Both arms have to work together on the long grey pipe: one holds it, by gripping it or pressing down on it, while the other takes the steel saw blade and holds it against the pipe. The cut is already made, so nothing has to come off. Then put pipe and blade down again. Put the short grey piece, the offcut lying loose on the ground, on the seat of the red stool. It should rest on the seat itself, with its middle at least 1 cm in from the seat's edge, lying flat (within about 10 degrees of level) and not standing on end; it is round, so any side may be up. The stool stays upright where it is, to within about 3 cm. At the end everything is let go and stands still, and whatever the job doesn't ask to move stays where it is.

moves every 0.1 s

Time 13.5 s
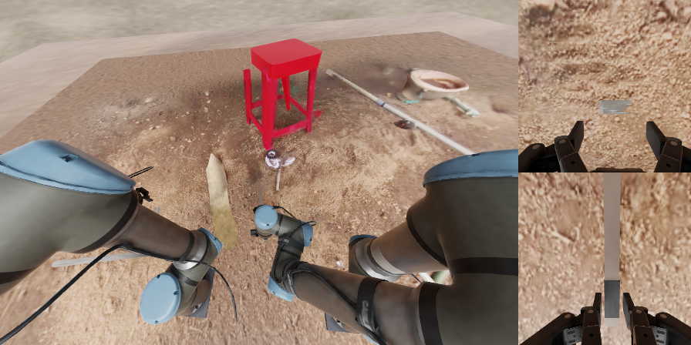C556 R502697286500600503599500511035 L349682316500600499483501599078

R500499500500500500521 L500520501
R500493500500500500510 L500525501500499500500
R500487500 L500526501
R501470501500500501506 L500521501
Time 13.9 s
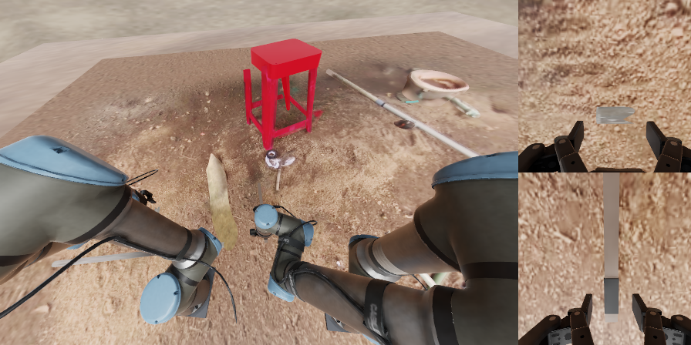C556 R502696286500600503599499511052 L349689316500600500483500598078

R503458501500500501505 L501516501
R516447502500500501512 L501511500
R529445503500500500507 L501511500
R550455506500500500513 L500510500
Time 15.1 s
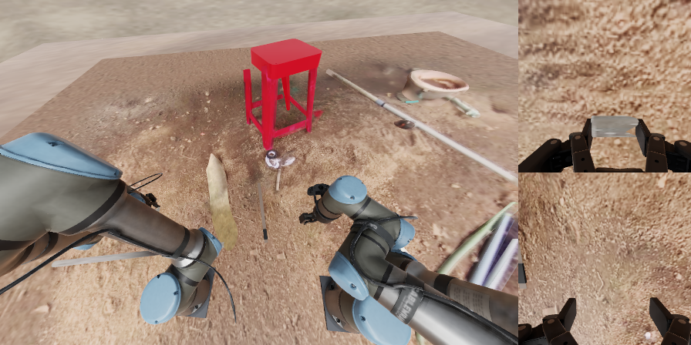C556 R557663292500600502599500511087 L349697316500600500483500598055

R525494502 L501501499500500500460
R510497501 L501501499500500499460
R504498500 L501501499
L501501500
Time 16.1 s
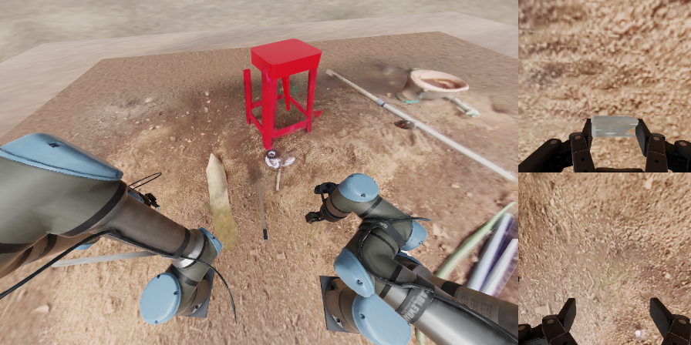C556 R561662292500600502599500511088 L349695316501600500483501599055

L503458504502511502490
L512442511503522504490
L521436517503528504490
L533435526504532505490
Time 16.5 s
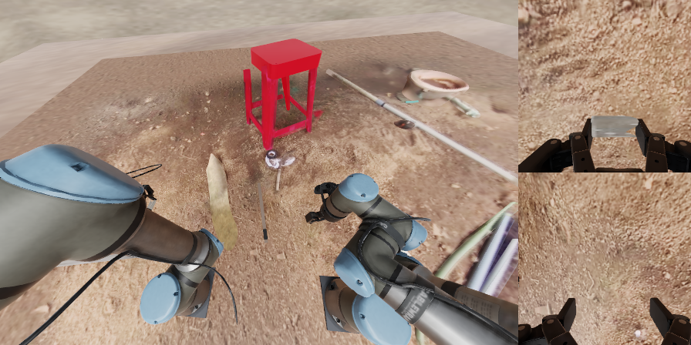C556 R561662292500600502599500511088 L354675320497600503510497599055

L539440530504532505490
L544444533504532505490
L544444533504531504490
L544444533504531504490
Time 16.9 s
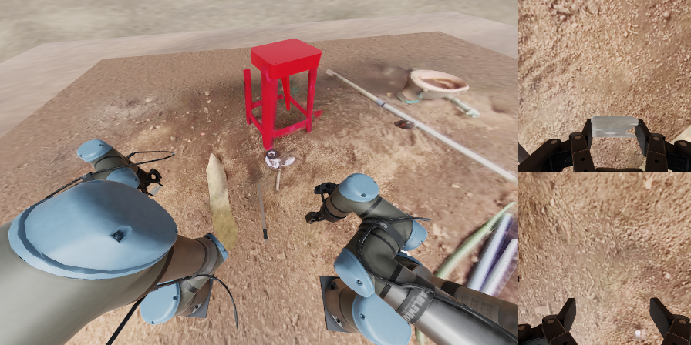C556 R561662292500600502599500511088 L370654332494599510548494587055

L544444534504531504490
L545444534504531505490
L545444534504531504490
L545444533504531504490
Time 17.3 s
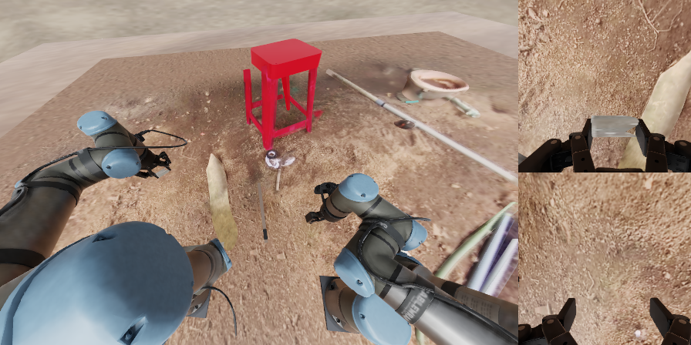C556 R561662292500600502599500511088 L384637343494599516575494566055

L545444533503531504490
L545444533504531505490
L546444533504531505490
L545445533504532504490
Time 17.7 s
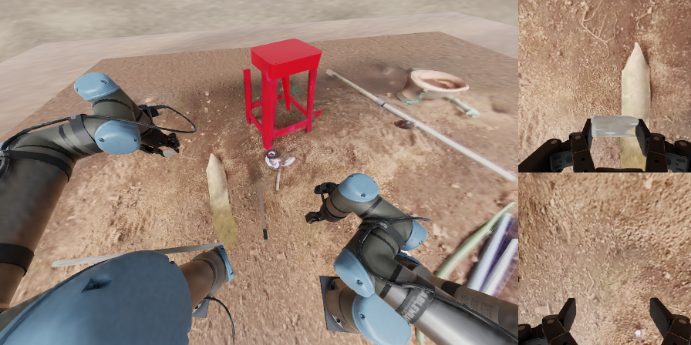C556 R561662292500600502599500511088 L403614356497597523596497526055

L545445533503531504490
L545445533506524502490
L546445533508516501490
L546446533511509499490
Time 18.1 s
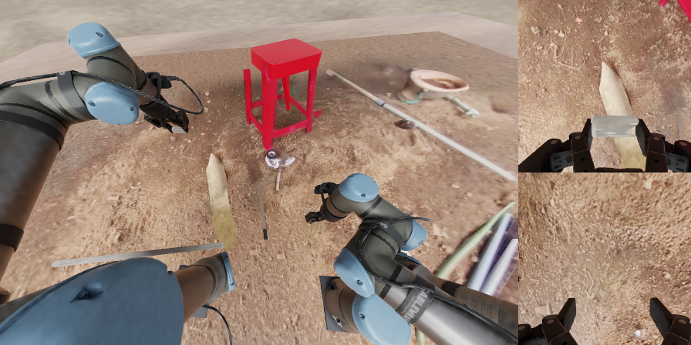C556 R561662292500600502599500511088 L417596367501595530600499500055

L546445534511507498490
L546446534512505497490
L546445534511506497490
L548448535511506498490
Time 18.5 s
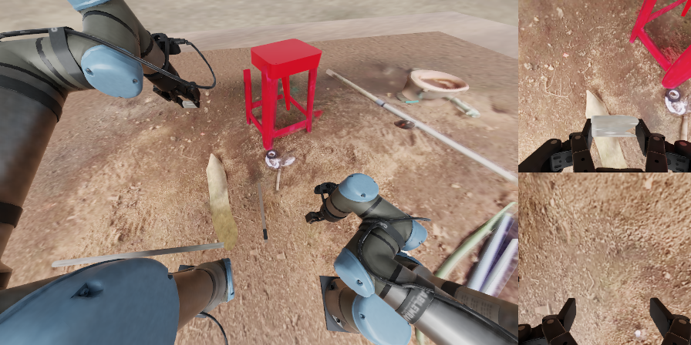C556 R561662292500600502599500511088 L436574381507589544599497490055

L550450537512506498490
L553455539512506497490
L554457539512506497490
L556461541512506497490
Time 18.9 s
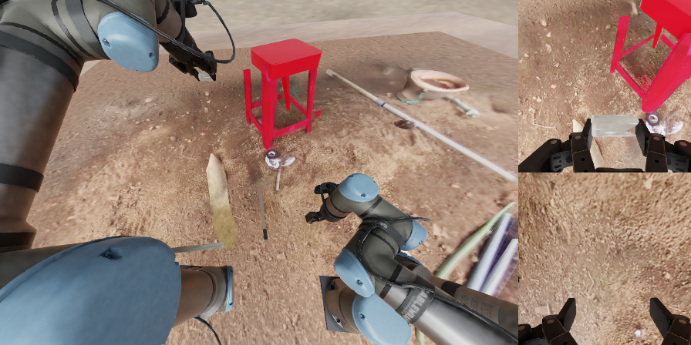C556 R561662292500600502599500511088 L455558395514581556598496482055

L558464541513506497490
L559470543513507497490
L560473543512507497490
L562478545512506497490
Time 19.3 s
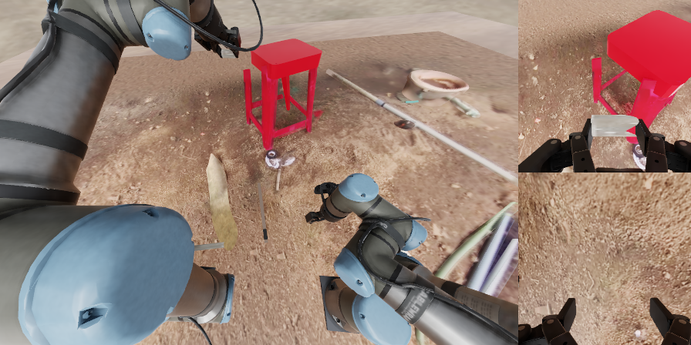C556 R561662292500600502599500511088 L476547410522571567596496473055

L563481545512506497490
L563487546512506498490
L563490545512506498490
L563495545512506498490
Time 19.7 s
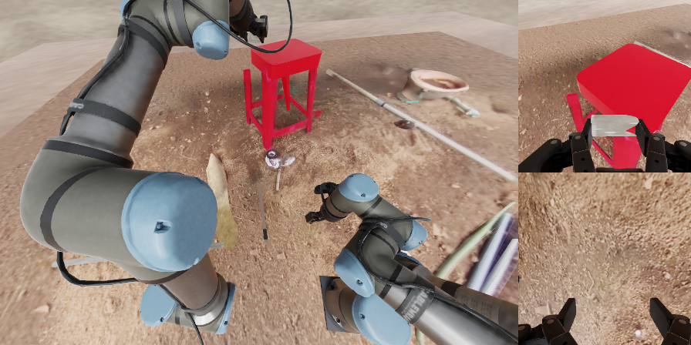C556 R561662292500600502599500511088 L499542427529559575594498466055

L563498545512506497490
L555501540510505498490
L548503534508504498490
L532503523505503499490
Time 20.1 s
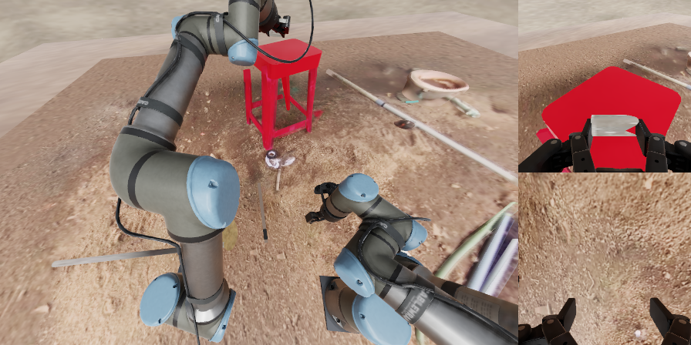C556 R561662292500600502599500511088 L517542439535550579592500460055

L522502516504502499490
L509500507
L504500503
hold
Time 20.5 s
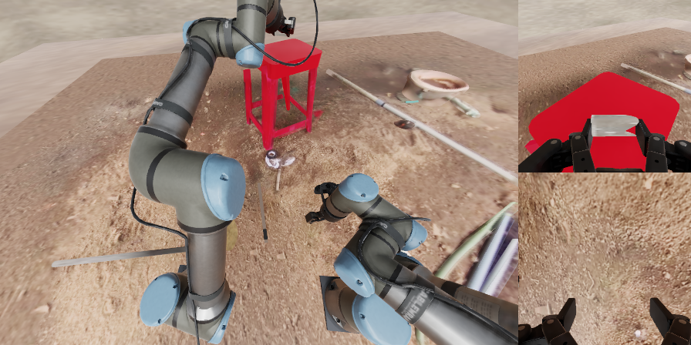C556 R561662292500600502599500511088 L522543443537547580591500458055

hold
L501504503
L502508506
L503519515
L505527521
L505528522
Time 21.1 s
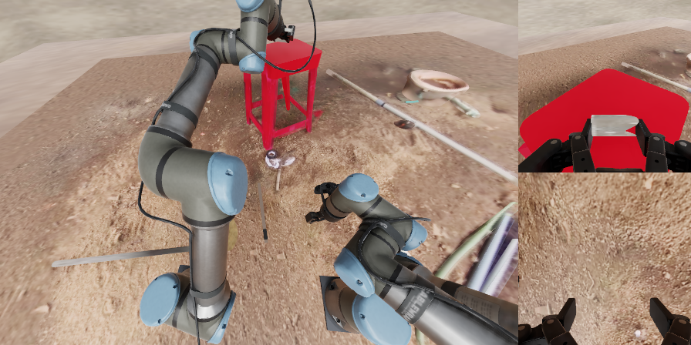C556 R561662292500600502599500511088 L523550449537547580591500458055

L504524518
L502518510
L501513506
L500510502
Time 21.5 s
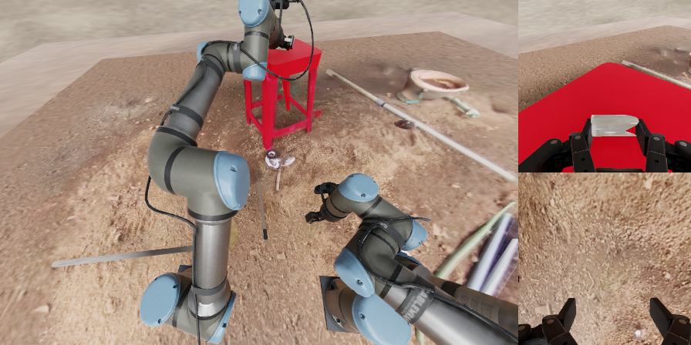C556 R561662292500600502599500511088 L524556452537547580591500458055

L499507501
L499507500
hold
L499497499
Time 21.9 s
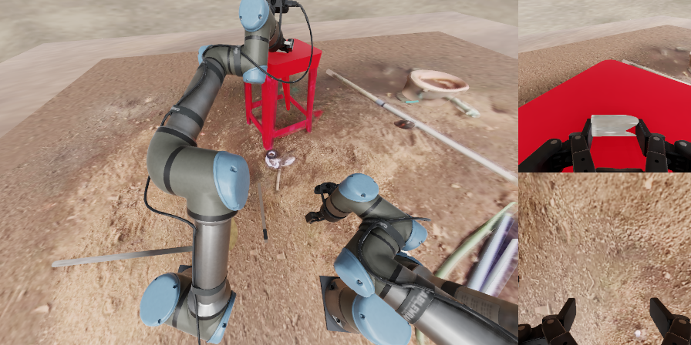C556 R561662292500600502599500511088 L524558453537547580591500458055

L499498500
L499498500
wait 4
L500498500500499500523
L500499500500499500523
L500499500500499500523
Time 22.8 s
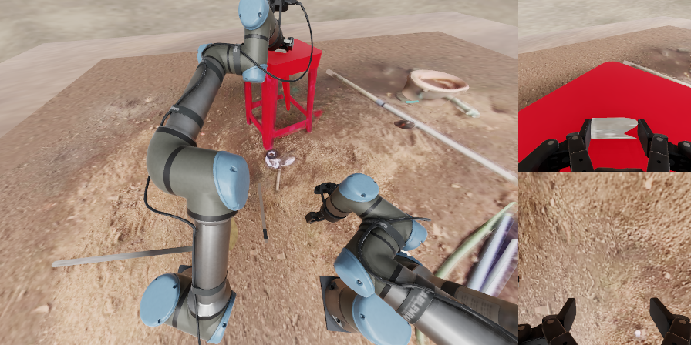C556 R561662292500600502599500511088 L524557453536547581591500459066

L502502499500500500519
L502502499500500500506
L502502500
L500497496
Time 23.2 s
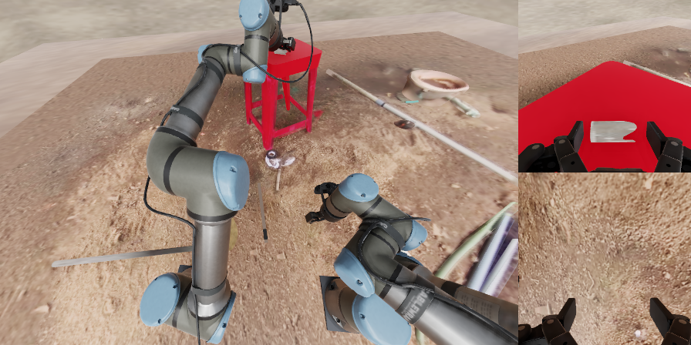C556 R561662292500600502599500511088 L524557452536547581591500459078

L498494492
L493487482
L490480475
L484470465500500500506
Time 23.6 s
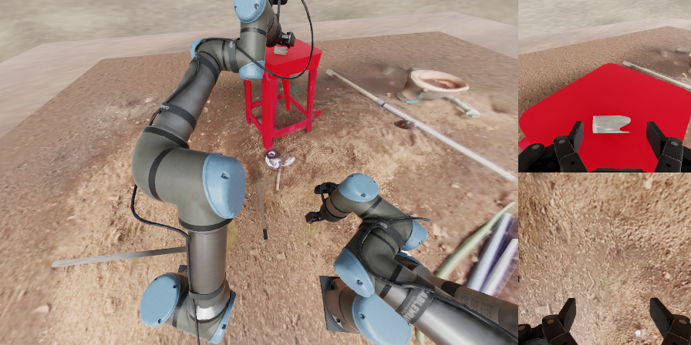C556 R561662292500600502599500511088 L521551446536547581591500459078

L482466459499500500506
L481467460499500500508
L484471466
L490482478
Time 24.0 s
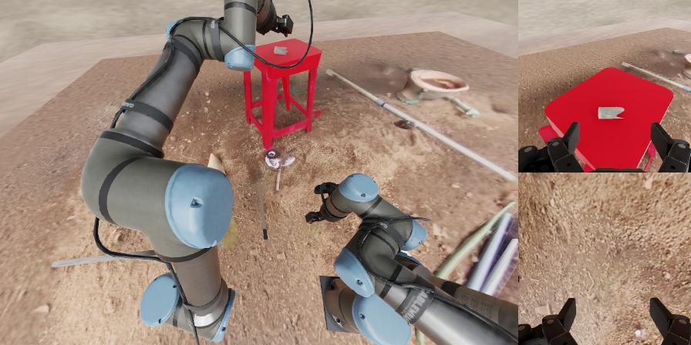C556 R561662292500600502599500511088 L516540433536547581591500459086

L494489485
L497497494
L498500497
hold
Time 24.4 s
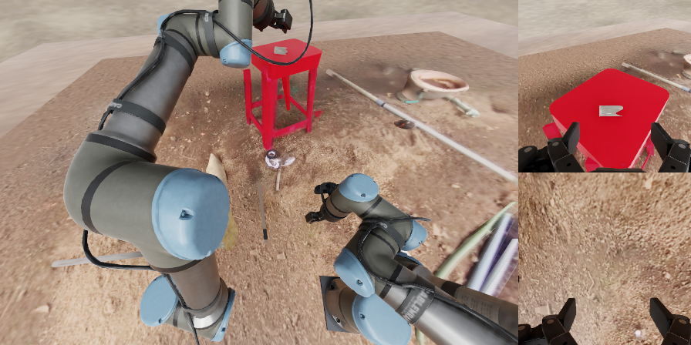C556 R561662292500600502599500511088 L514537430536547581591500459086

hold
hold
hold
hold
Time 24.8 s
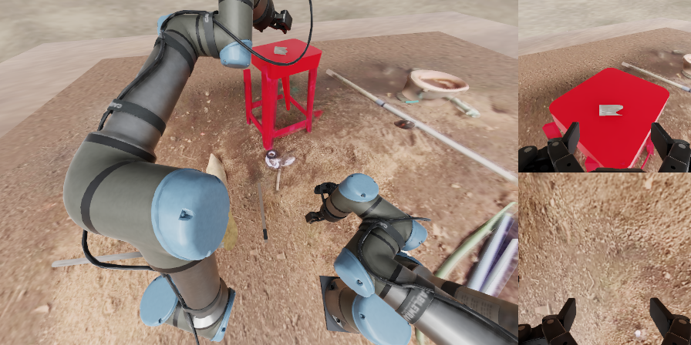C556 R561662292500600502599500511088 L514538430536547580591500459086

hold
hold
hold
hold
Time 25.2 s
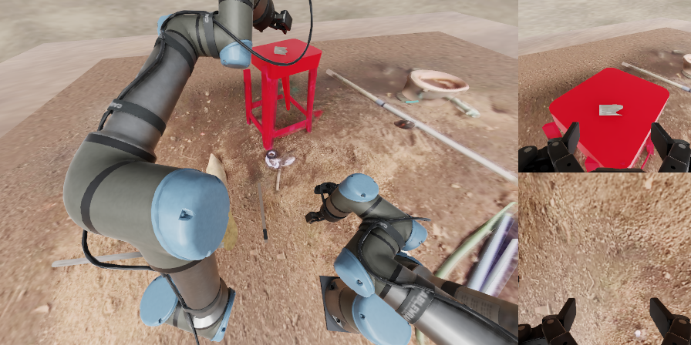C556 R561662292500600502599500511088 L514538430536547580591500459086

hold
hold
hold
hold
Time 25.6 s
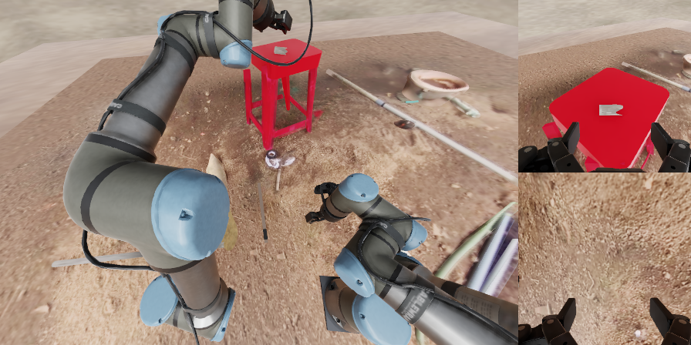C556 R561662292500600502599500511088 L514538430536547580591500459086

done
